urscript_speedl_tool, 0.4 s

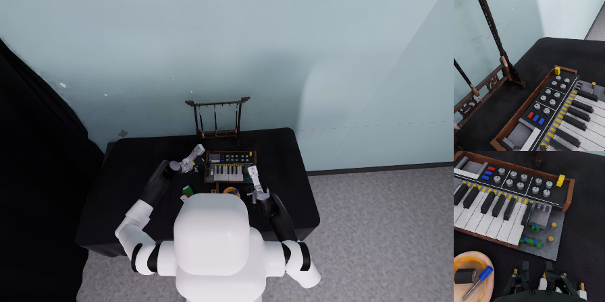R 122 1172 587, -14 66 74, 97 -8 25, 23. L -123 1132 719, 61 54 59, 58 20 -79, 30. Camera 1257, -1 82 57, 100 1 0

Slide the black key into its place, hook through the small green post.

speedl(in_tool([-0.078, -0.057, -0.041, 0.00, -0.42, 0.19]), a=5) # right
rq_move(173) # right
speedl(in_tool([0.049, 0.060, 0.048, -0.40, -0.20, 0.04]), a=5) # left
rq_move(147) # left
